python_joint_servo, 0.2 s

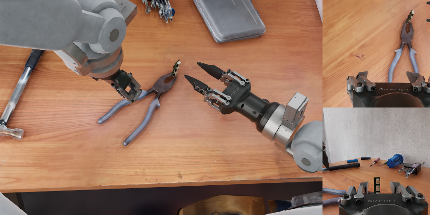R joints -28 46 -60 76 57 33 -2, 543 -70 60, 69 71 -13, 71 -70 -2, 45. L joints -29 -54 103 -96 -116 29 -18, 497 104 61, 24 -22 -95, -62 -78 2, 83. Camera -8 190 855, 49 -19 -85, -10 -98 16
right.servo_j([-0.486, 0.800, -1.050, 1.323, 0.992, 0.582, -0.041])
right.gripper.move(0.045)
left.servo_j([-0.505, -0.948, 1.804, -1.676, -2.026, 0.506, -0.309])
left.gripper.move(0.083)

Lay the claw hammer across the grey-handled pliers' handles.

right.servo_j([-0.504, 0.765, -1.009, 1.349, 0.989, 0.568, -0.069])
left.servo_j([-0.548, -0.930, 1.853, -1.624, -2.068, 0.548, -0.259])
left.gripper.move(0.085)
